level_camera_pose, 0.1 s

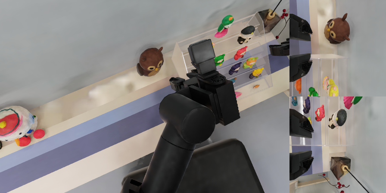R 440 680 333, -17 88 45, 93 0 37, 31. L 122 682 226, -19 85 50, 93 0 36, 30. Camera 847, 0 97 23, 100 0 0
R610670333483588545593500537031 L531671306481585550593500536030

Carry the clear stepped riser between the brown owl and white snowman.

R610671335484588544593499536030 L533671308481585549593500536030
